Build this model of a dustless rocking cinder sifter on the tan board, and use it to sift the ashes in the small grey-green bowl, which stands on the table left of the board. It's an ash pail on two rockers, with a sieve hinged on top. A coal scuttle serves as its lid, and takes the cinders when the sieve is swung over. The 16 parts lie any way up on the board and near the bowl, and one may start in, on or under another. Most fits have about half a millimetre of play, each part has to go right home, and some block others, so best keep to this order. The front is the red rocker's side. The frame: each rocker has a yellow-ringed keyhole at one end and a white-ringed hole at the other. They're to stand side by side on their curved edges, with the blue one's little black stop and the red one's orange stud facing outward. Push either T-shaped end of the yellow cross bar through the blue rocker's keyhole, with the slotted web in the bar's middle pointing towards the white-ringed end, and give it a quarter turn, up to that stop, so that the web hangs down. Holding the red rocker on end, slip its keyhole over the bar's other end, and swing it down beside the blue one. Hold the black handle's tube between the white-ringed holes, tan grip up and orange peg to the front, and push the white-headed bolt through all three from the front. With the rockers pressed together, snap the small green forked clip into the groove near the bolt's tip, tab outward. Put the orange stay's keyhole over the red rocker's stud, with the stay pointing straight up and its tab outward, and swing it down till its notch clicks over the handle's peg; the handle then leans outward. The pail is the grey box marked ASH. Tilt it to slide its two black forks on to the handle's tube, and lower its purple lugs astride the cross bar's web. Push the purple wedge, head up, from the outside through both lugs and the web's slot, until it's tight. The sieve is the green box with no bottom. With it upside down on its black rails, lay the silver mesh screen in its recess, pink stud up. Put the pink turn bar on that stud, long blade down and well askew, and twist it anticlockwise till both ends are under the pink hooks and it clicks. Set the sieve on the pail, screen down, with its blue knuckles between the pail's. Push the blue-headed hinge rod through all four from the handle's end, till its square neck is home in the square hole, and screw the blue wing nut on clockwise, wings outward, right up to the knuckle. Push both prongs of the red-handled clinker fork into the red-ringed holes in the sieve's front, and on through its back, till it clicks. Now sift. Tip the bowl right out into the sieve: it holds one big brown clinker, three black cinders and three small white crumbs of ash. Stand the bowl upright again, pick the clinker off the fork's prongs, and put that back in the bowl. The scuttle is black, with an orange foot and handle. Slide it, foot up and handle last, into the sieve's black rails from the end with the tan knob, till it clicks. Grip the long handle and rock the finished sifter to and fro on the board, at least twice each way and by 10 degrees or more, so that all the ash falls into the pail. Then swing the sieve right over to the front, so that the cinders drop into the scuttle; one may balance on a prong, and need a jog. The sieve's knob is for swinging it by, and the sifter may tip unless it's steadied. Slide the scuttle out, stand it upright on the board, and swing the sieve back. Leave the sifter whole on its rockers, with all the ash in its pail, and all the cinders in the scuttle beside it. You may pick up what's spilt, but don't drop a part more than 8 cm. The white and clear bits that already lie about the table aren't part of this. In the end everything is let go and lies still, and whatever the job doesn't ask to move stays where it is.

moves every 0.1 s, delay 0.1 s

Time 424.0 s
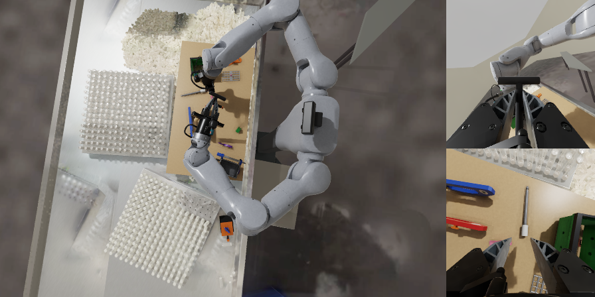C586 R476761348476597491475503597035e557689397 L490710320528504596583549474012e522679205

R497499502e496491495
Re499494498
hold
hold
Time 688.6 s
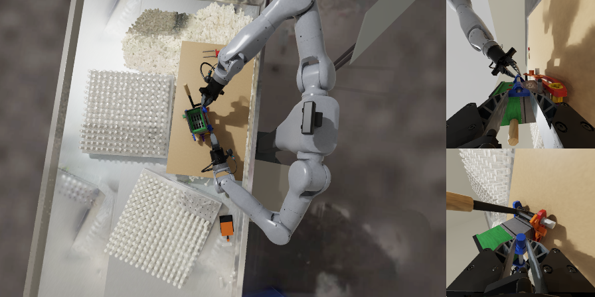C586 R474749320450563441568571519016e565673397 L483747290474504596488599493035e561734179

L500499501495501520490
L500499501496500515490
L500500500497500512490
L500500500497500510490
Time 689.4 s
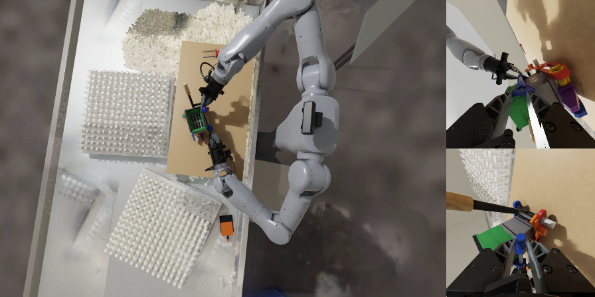C586 R474749320450563441568571519016e565673397 L483745290473503596452587484023e562734179

L500505499
L500505499
L500505499
L500505499
L500505500
L500504500
L500504500
L500504500
L500504500
L500504500
L500502500499500500531
L500499500500500500531
L500498500501500500525
L499496500501500501507
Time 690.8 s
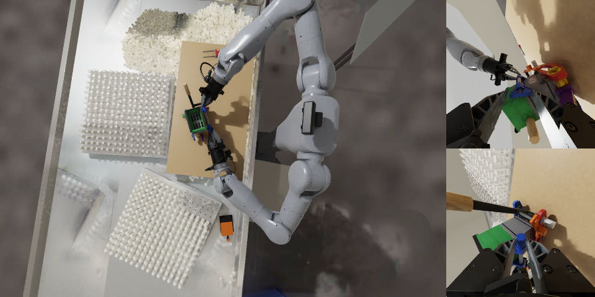C586 R474749320450563441568571519016e565673397 L483746290473504596453587484049e562734179

L499497500
L499496500
L499496500
L499496500
L499496500
L499496500
L499496500
L499497500
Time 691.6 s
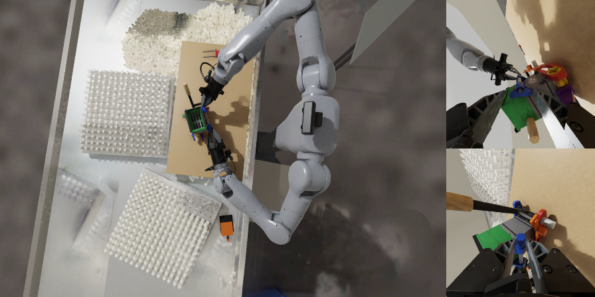C586 R474749320450563441568571519016e565673397 L483746290474504596453587484053e562734179

L499497500
L499498500
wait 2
R500500500500500500519
R500500500500500500519
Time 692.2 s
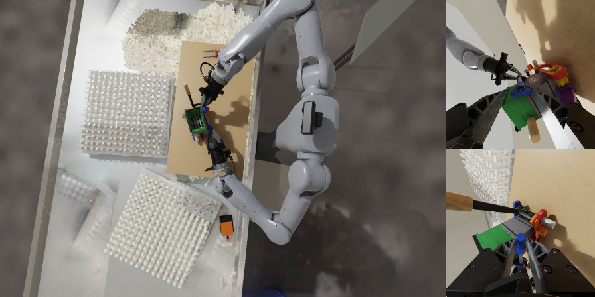C586 R474749320450563441568571519017e565673397 L483746290473503596453587484053e562734179

R500500500500500500515
hold
hold
hold
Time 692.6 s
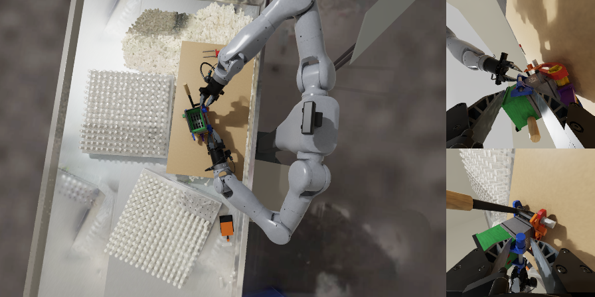C586 R474749320450563441568571519033e566674397 L483746290473503596452586484053e562734179

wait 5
R505493507500500500507 L503499489
R510487513500501500507 L507499478
R513489528496511496500 L508502474
R514495541493520493500 L508503476
R514503550490527490500 L505503486
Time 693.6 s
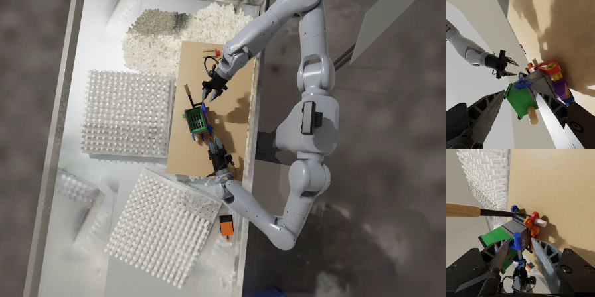C586 R479747328448565445573568511039e575678401 L485744283473502596452586485053e565728175

R513507554488532488500 L502504495
R514508554487534487500 L502502500
R513506552487534488500 L502502500
R511504549485534489500 L501502500
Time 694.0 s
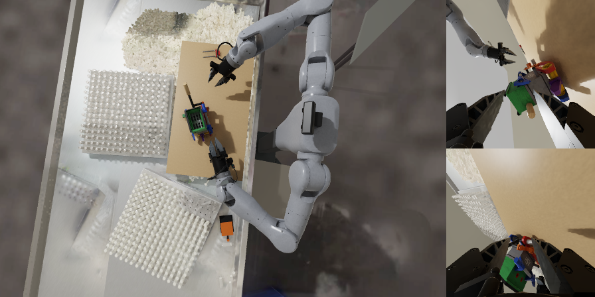C586 R485752352440571463580551468039e595701407 L485745280473503596452586484053e566726174

R512507552485535489500 L501501500
R514513555487535487500
R515515556488534486500 L501502500
R514513556489534486500 L501502500
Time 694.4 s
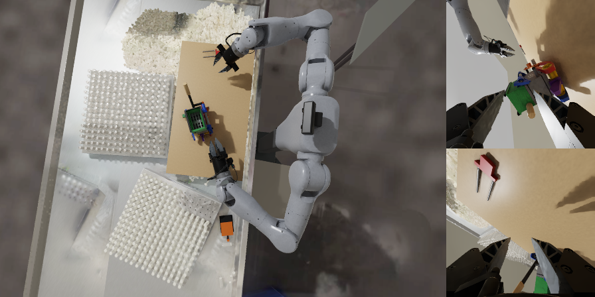C586 R491756374440577480560528425039e604721403 L485745280473503596452586484053e566726174

R514513557489534486500 L501501500
R517517557492531484500e503438511 L501501500
R518521553493530483500e496446508 L501502500
R516520543493526485500e493459505 L501502500
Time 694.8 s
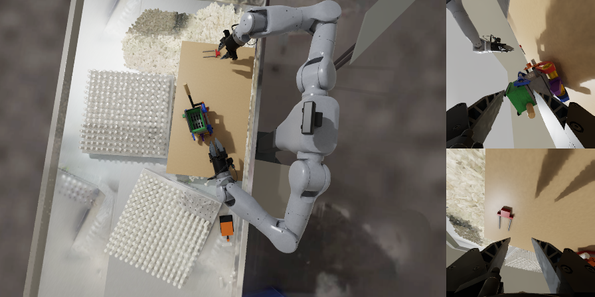C586 R495758392445583492528509405039e607710405 L485745280473503596452586484053e566726174

R514519535494522487500e491469504 L501501500
R510516521496513491500e492481502
R507512509499505494500 L501501500
R503506502 L501502500
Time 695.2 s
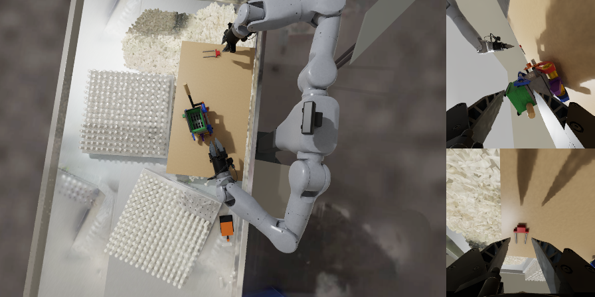C586 R498761402453588497508501400039e606701406 L485745280473503596452586484053e566726174

L501502500
L501501500
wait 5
R495510499
R489521498
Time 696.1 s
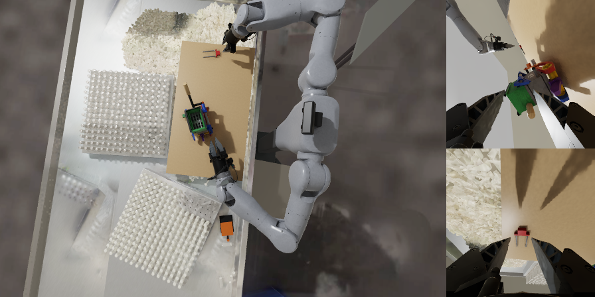C586 R498763403455589498507501400039e605700406 L485745280473503596452586484053e566726174

R489526497
R490524497
R492518498
R495513499
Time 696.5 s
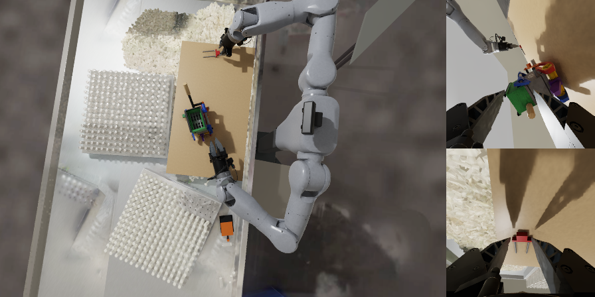C586 R494772402454589498507501400039e600701407 L485745280473503596452586484053e566726174

R498507499
R499503500
hold
hold
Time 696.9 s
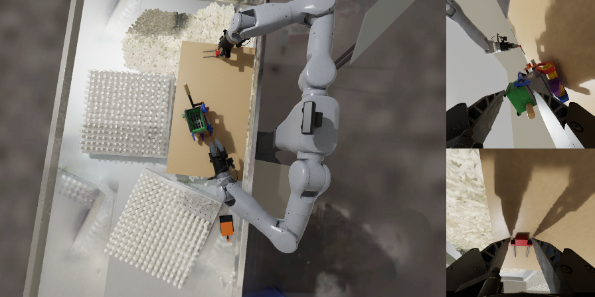C586 R493774402455589498507501400039e598701407 L485745280473503596452586484053e566726174

hold
R501501500500501500461
R500501500500501500461
R500500499500500500476
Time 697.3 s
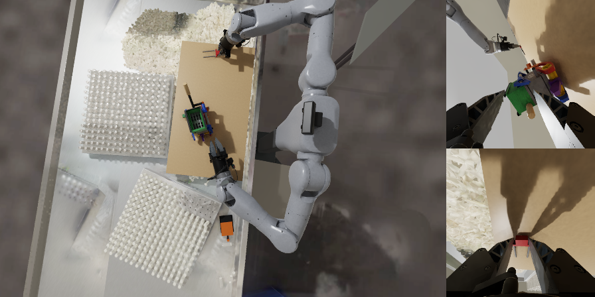C586 R493774402455589498506501400024e598701407 L485745280473503596452586484053e566726174

R500500499500500500480
R501500499500500500480
R501500499500500500480
R500500498
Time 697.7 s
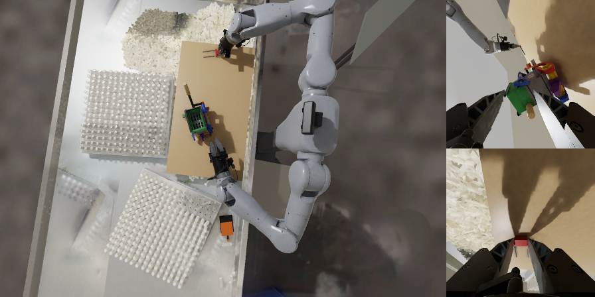C586 R493774402455589498506501400022e598701407 L485745280473503596452586484053e566726174

hold
hold
hold
R501490497 L497500498502500492481
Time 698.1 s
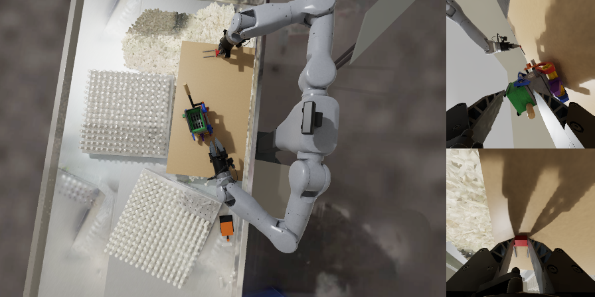C586 R493774402455589499506501400022e598701407 L485745280473503596452586484053e566726174

R501480496 L494500496505499485481
R500469481500498501490 L487499492508499476489
R501465465500497501490 L484499491510499469500
R502466448500496502490 L480497489511498466500
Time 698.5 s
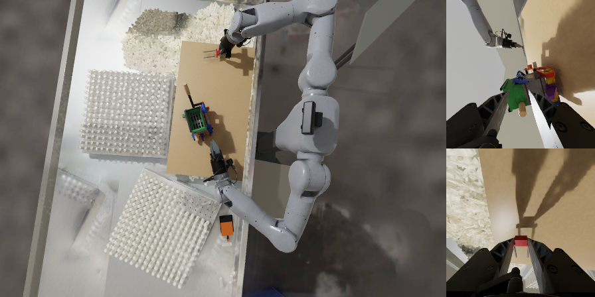C586 R494767397456590498507501400022e598701407 L483745278474502596480598492035e565726174

R502468441500495502490 L481497490511499464500
R503471435500494502490 L481498490511499464500
R504473434501494502490 L481497490511499464500
R503475433501493502490 L483498490510499468500
